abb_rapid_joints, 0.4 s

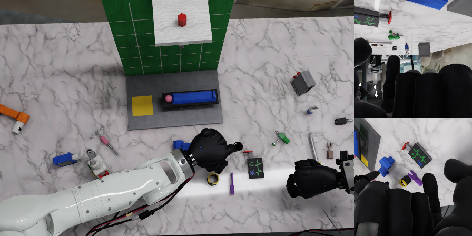R joints 23 -36 -95 -84 -79 22 -69, 297 -358 108, 13 -1 -99, -2 -100 1, 20, tips -13 -143 195, -2 -163 187, -30 -137 94, -13 -136 82, 2 -128 80. L joints 50 -70 -1 -81 46 11 19, 367 -171 98, -17 -58 -80, 80 -56 23, 31, tips -35 147 186, -24 176 183, -29 139 85, -18 136 76, 1 130 70. Camera 165 -24 1124, 29 0 -96, -2 -100 0
T_ROB_R: MoveAbsJ [22.8,-36.1,-94.5,-83.8,-78.9,21.8,-69.3], vmax, fine, tool0;
T_ROB_R: g_MoveTo 19.8;
T_ROB_R: Set_thumb [-12.9,-143.1,194.7];
T_ROB_R: Set_index [-2.4,-162.8,187.2];
T_ROB_R: Set_middle [-29.7,-137.5,94.5];
T_ROB_R: Set_ring [-13.3,-136.2,82.5];
T_ROB_R: Set_little [1.9,-128.4,80.2];
T_ROB_L: MoveAbsJ [49.8,-69.8,-0.7,-81.4,45.8,10.5,18.8], vmax, fine, tool0;
T_ROB_L: g_MoveTo 30.7;
T_ROB_L: Set_thumb [-34.8,147.0,186.5];
T_ROB_L: Set_index [-23.9,176.5,182.6];
T_ROB_L: Set_middle [-28.9,138.8,85.5];
T_ROB_L: Set_ring [-17.9,135.7,75.6];
T_ROB_L: Set_little [1.0,130.2,69.6];

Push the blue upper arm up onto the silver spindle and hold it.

T_ROB_R: g_MoveTo 22.3;
T_ROB_R: Set_thumb [-12.2,-143.4,194.4];
T_ROB_R: Set_index [-2.2,-162.2,186.8];
T_ROB_L: MoveAbsJ [56.2,-65.0,-5.9,-86.4,40.0,22.2,17.4], vmax, fine, tool0;
T_ROB_L: g_MoveTo 34.8;
T_ROB_L: Set_index [-23.9,176.4,182.5];
